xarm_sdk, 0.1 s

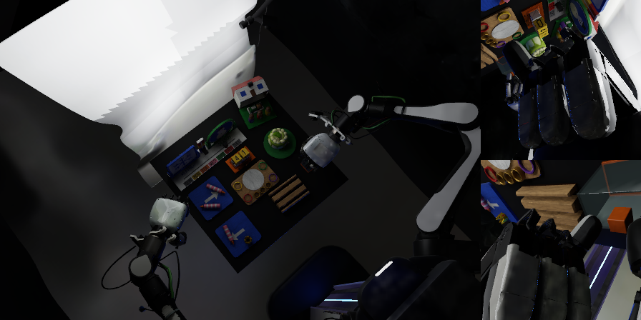R 339 -202 75, -35 2 -94, -6 -100 0, 22, tips 40 96 67, 43 47 72, 23 74 5, 38 72 -9, 49 71 -26. L 448 265 168, -45 -41 -79, 65 -76 2, 42, tips 33 -106 75, 34 -37 78, 17 -76 7, 31 -76 -4, 42 -79 -24. Camera 215 248 1392, 21 -19 -96, -68 -74 0
right.set_servo_cartesian([338.6, -202.1, 75.0, 180.0, 20.4, -3.5])
right.set_gripper_position(201)
right.move_thumb(40.5, 95.5, 66.8)
right.move_index(43.1, 47.4, 72.0)
right.move_middle(23.1, 74.3, 4.5)
right.move_ring(38.1, 71.8, -9.5)
right.move_little(49.4, 70.5, -26.0)
left.set_servo_cartesian([448.3, 265.4, 168.2, 178.7, 37.4, 39.7])
left.set_gripper_position(381)
left.move_thumb(33.0, -105.6, 75.3)
left.move_index(33.9, -37.5, 77.8)
left.move_middle(17.1, -76.4, 7.4)
left.move_ring(31.0, -75.6, -3.7)
left.move_little(42.2, -79.5, -24.2)

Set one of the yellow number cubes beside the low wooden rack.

right.set_servo_cartesian([342.4, -209.1, 90.7, 180.2, 20.8, -5.5])
right.set_gripper_position(256)
right.move_thumb(40.5, 95.3, 66.7)
right.move_index(43.1, 47.6, 71.9)
left.set_servo_cartesian([474.1, 232.9, 165.3, 176.4, 36.1, 40.1])
left.set_gripper_position(360)
left.move_thumb(33.0, -106.0, 75.4)
left.move_index(33.8, -37.1, 77.8)
